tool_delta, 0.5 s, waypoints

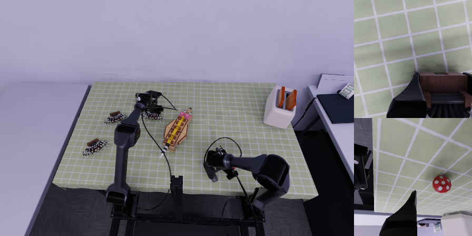R 247 962 369, 52 83 19, -35 0 94, 90. L -167 998 752, 10 94 32, 96 -1 -28, 63. Camera 1016, -2 82 57, 100 2 0

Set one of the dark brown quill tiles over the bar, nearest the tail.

R500500500500500500501 L438597371497500510459
